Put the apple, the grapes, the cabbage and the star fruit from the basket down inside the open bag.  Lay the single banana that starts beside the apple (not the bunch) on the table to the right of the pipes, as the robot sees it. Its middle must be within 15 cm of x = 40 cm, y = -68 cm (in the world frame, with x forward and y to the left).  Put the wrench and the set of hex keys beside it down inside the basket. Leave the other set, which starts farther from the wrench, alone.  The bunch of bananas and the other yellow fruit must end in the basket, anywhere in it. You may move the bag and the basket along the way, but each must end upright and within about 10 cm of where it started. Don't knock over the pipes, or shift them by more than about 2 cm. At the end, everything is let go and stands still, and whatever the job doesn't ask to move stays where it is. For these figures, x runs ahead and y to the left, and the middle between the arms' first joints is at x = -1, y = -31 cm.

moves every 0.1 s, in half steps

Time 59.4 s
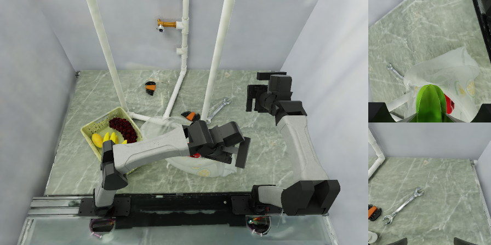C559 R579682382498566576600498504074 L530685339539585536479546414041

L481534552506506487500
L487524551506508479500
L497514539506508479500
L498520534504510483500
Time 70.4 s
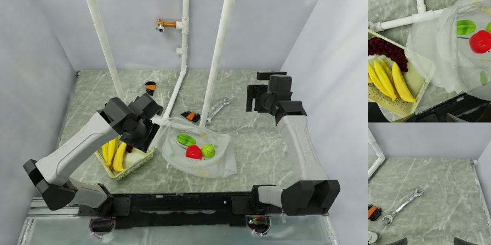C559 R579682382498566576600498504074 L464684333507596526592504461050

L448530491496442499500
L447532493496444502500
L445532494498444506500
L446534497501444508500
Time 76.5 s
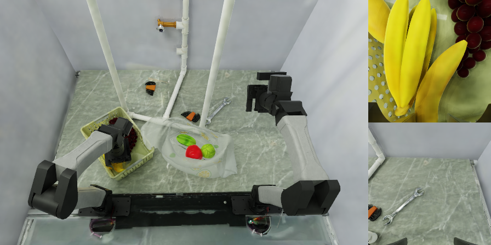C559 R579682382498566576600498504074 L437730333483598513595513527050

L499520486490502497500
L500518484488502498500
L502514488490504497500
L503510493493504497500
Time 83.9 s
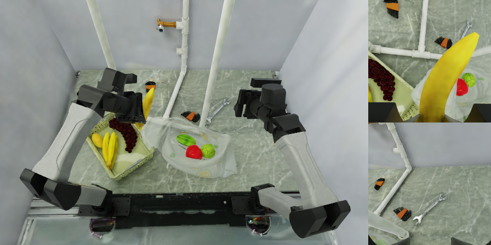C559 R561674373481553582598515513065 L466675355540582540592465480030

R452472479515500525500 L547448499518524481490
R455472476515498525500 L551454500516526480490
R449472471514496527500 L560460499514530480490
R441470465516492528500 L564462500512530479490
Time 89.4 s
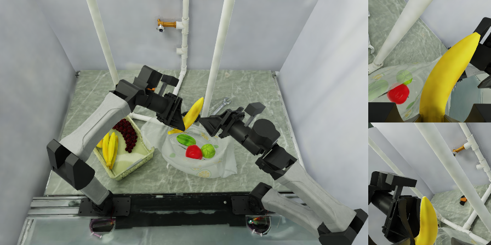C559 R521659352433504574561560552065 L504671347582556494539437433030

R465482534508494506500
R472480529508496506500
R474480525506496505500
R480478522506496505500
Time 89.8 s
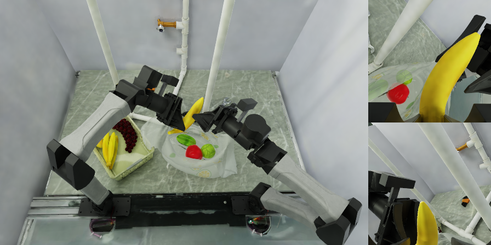C559 R517660356432503574560560553065 L504671347582556494539437433030

R481476520506496505500
R483472517506496505500
R485472516505496504500
R486472514505496504500
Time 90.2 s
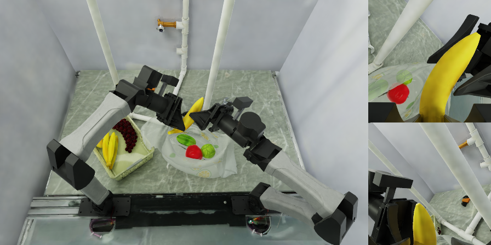C559 R515662358432504573560560552065 L504671347582556494539437433030

R484472513505496504500
R484468513505496504500
R488464511506496505500
R491460508506496505500
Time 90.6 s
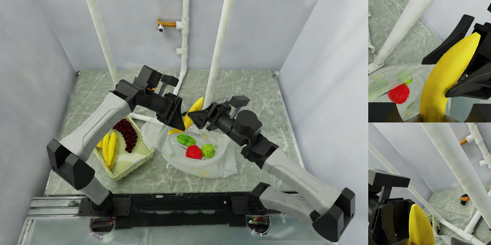C559 R513664360432506573561560552065 L503672348582557495539437433030

R493460505506496505500
R495460503506496505500
R495464503506496505500
R495468503506496505500
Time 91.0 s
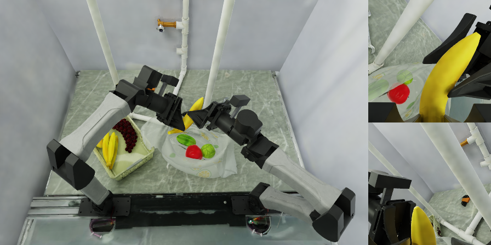C559 R513663360432505573561560552065 L503672348582557495539437433030

R495468503506496505500
R495468503506496505500
R495470503505496504500
R495470503505496504500
R495472503505498504500
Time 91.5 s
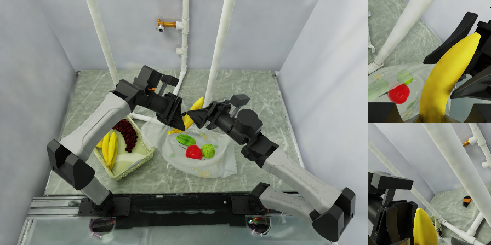C559 R513662360432505573560560553065 L503672348582557495539437433030

R497476503
R497478503
R497478503
R497478503
R497478503
R497478503
R497480503
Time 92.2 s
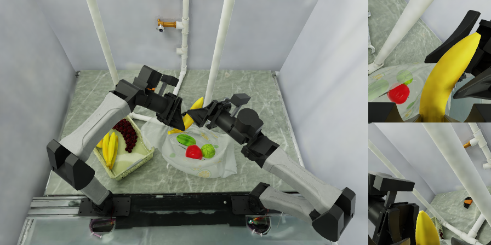C559 R513660360431503573560560553065 L503671347582556495539437433030

R497488503
R499496502
hold
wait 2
R502500501500500500493
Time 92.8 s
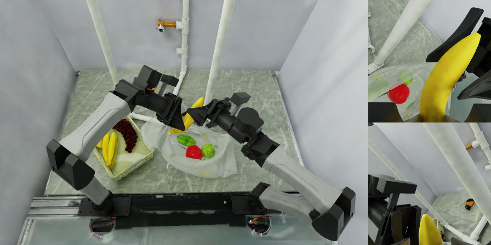C559 R512659360431502572559560554065 L503671347582556495539437433030

R502502501500500500493
R502502501500500500487
R502502501500500500487
R502502501500500500487
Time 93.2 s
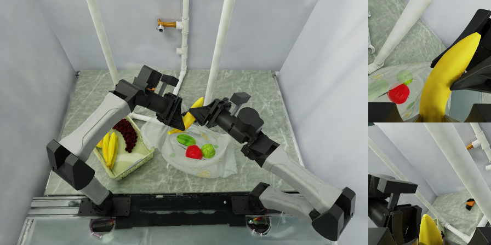C559 R512659360431502572559560555040 L503671347582556495539437433030

R503502503498500499487
R503502503498500499487
R502502501498500499487
R502504501498502499487
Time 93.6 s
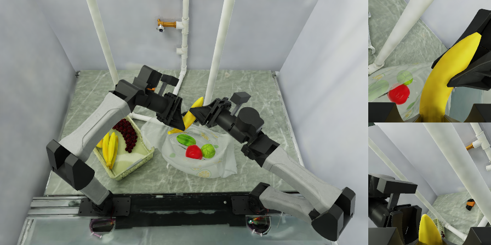C559 R512658360431502572558560555029 L503671348582556495539437433030

R502504501498502499487
R502504501498502499487
R502504501498502499493
R502504501498502499493
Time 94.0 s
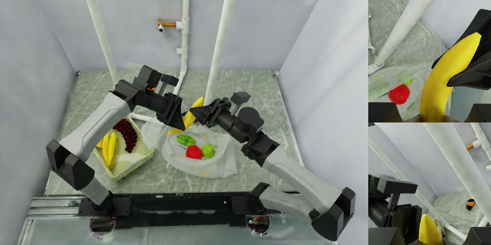C559 R512658360431502572558560555028 L503671348582556495539437433030

R502504501498502499493
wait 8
R502504501
hold
hold
hold
R502504501
hold
R503502503
R503502503
hold
hold
L500502500499500502540
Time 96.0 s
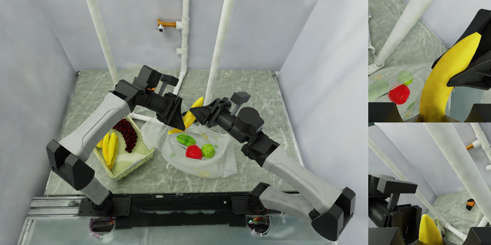C559 R512658360431502572559560555028 L504671348583556495539437433034

L498502499499500502540
L500502500499500502535
L500502500499500502513
R498498496
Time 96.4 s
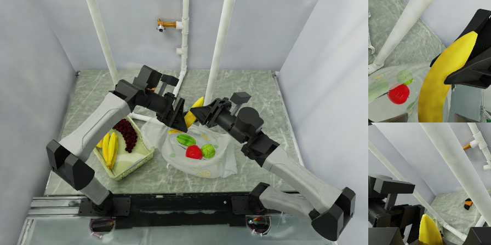C559 R513659361432503573560560553028 L503671347582556495539437433074

R498498496
R497498497
hold
hold
L499504502
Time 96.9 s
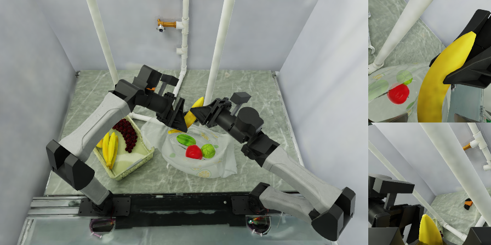C559 R513659361432503573560560553028 L503671347582556495539437433074

L499504502
R508498499502496501490 L487498500
R520500501502494501490 L474490497499502502500
R540514502495488496490 L447482498498500506500
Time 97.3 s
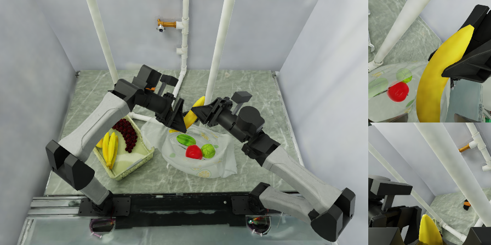C559 R515659362432503573560560553028 L502670347582557494539437433074

R555528496491482492490 L425474504498494512500
R539528483491480492490 L438484504497494510500
R538528485488486490490 L446500497499490514500
R546528494486494486490 L449514492499486517500
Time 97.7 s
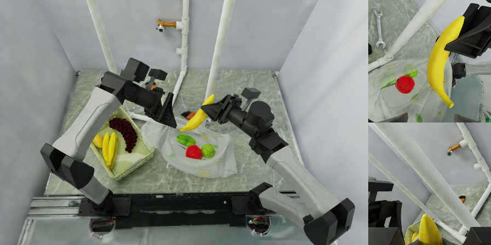C559 R523662365431509572561562550028 L493666348580560497545438436074

R566528510483504483490 L443514495502478523500
R560516512487506484490 L444512499506478521500
R557510513482508481490 L438518494505472525500
R560512515476512475490 L432530491504464529500
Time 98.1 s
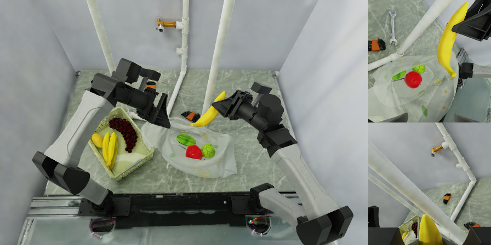C559 R534662369439519577569561540028 L487665347575566507554445437074

R553516514476510478490 L438536494500466528500
R557532515472514475490 L433536494502460530500
R563546515463514473490 L426538496503454531500
R572556522456518469490 L415546493504446534500
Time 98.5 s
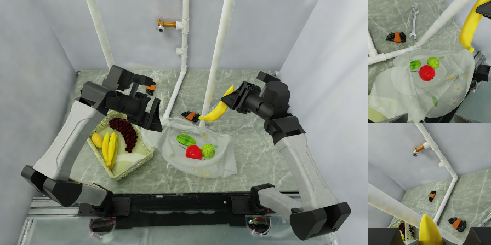C559 R543662374448535578578558525028 L478668345565574521570454446074

R578560525452520467490 L411544495506444533500
R577570519450518467490 L410544499508442532500
R579576517447516467490 L412546503509440530500
R581580514446514472490 L414550508509440528500
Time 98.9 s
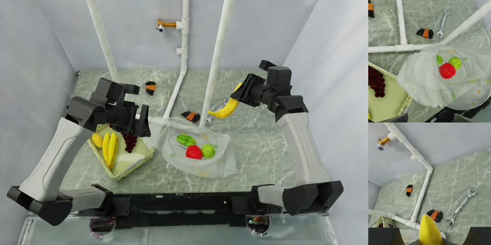C559 R554668381463558572587550504028 L467672341547580537587466463074

R581580511447512473490 L419552511511440524500
R558562498460506480490 L439540518510454519500
R557558497461504481490 L446540526513454516500
R560556499460504483490 L449544531516452515500
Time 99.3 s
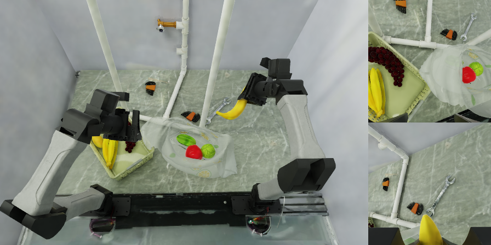C559 R564677385473576560591541489028 L458677340531582548595475481074

R555546506467504486490 L456542529513458513500
R562556506466506485490 L458546530514458511500
R563562502460504486490 L461550538518456509500
R557554505464504487490 L464554535518460509500
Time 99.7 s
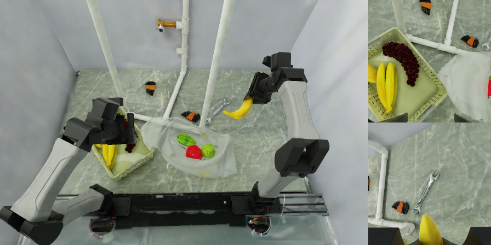C559 R572684389480586547592533479028 L452685341516582555598482498074

R562560509464504487490 L469558534517462508500
R566564504463502488490 L475560537518466507500
R568562509465502489490 L477566535518468507500
R570566513466504491490 L482566532513476506500
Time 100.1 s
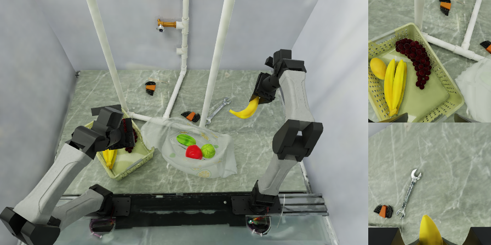C559 R582693393485593533592525470028 L448695343504581558598487511074

R567568513471502492490 L487562528511484506500
R565568514472502493490 L492558529509490505500
R552554509479500494490 L493548525507494503500
R546552519488502493490 L491538521506494502500
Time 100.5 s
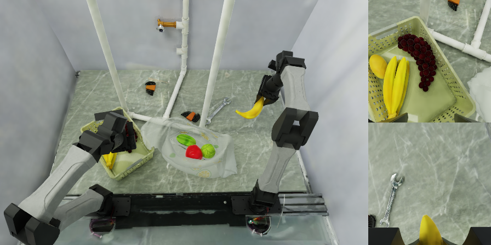C559 R591703397489597522592518464028 L447703344501582558598489514074

R543554527495502493490 L491532518505492504500
R546560542502504494490 L487536516502492504500
R543554542505502494490 L487534513501492506500
R534568538504502495490 L486530511499492504500
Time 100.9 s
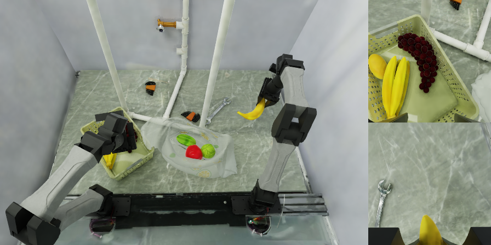C559 R595709400491598519591516461028 L446705345500582558598489515074

R524580527503498497490 L488524511502494504500
R515594520498498499490 L491522511502494504500
R512594510494496501490 L492522509
R509590505493496499490 L492522509
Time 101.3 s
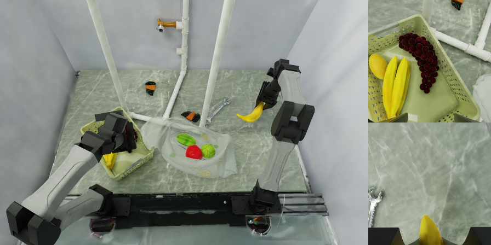C559 R596718403491598518591515461028 L446705345499582558598490516074

R507578501494496501490 L492522509
R507566498 L492522509
R506560499 L492520509
R506558502 L492520509
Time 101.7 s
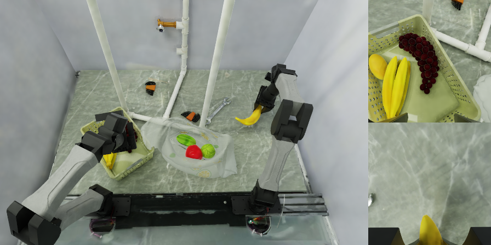C559 R596726402491598516591515461028 L446706345499582557598490516074

R505554504 L492518507
R505550504 L494512508
R503548497497498500490 L493512505
R501546493 L493512505
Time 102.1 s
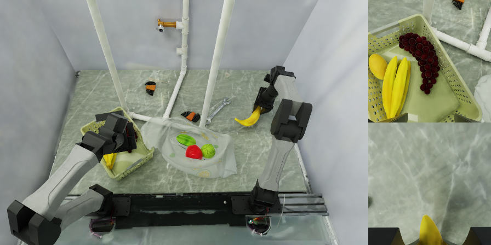C559 R596729403491598517591515461028 L446706345498582557598490517074

R500548490494498501490 L493512505
R500548487492498501490 L493512505
R500542490494498501490 L493512505
R500538490 L493512505
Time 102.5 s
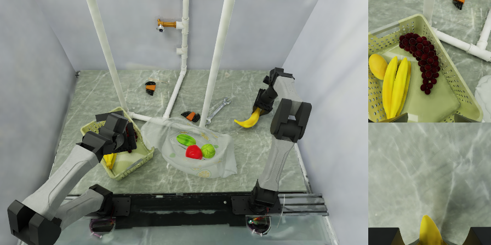C559 R596732402490598515591515460028 L446707345498582558598491517074

R501532493 L493510505
R502528494 L496504505
R501528496 L499502504
R501528496
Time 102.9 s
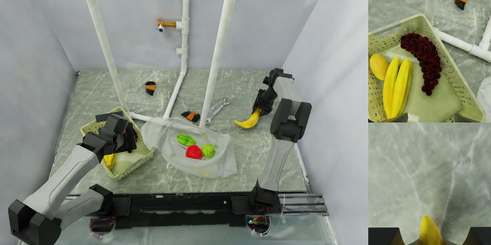C559 R596732402490598514591515460028 L445708346497581558598491518074

R501528496
R502528494
R502526494
R502524494
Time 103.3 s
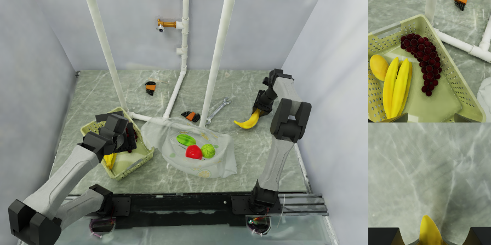C559 R596733402490598514591515460028 L445708346497581558598491518074

R503520497
R501520496
R501520496
R501520496
R501520496
R501520496
R501520496
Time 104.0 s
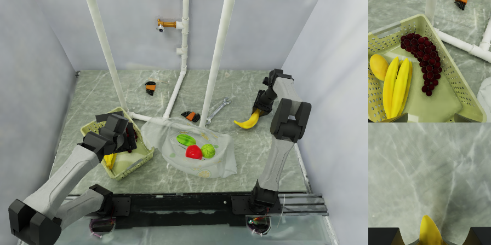C559 R596733402490598515591515460028 L445708346496581558598491518074

R502518494
R501512496
R501504498
hold
